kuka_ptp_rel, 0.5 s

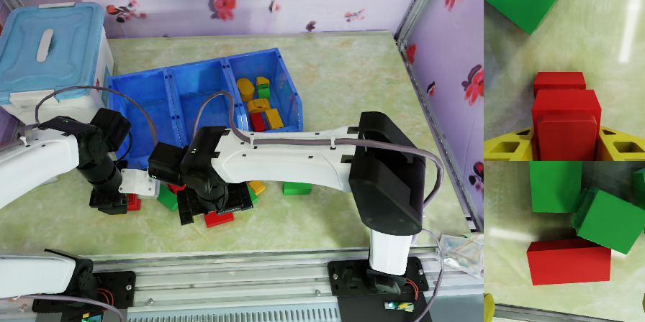R joints 68 110 84 -62 3 57, 141 29 65, 5 1 -100, 21 -98 1, 90. L joints -18 77 44 -57 0 70, 187 244 39, -1 1 -100, -100 -3 1, 31. Camera -106 -15 707, 50 -2 -87, -5 -100 0

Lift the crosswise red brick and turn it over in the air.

R: PTP_REL {A1 0.00, A2 0.00, A3 -0.06, A4 0.00, A5 0.00, A6 0.00}
L: PTP_REL {A1 0.46, A2 -0.40, A3 0.37, A4 -0.54, A5 -0.04, A6 -0.45}
L: GRIP(0.0)
